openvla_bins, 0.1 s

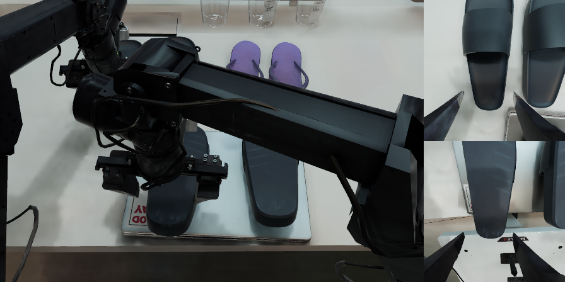R -67 78 613, -1 56 83, 100 8 -4, 86. L -197 -106 852, -2 36 93, 100 -4 4, 88. Camera 674, 1 -62 -79

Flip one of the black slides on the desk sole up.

129 119 125 131 126 133 255 128 128 128 128 128 128 255
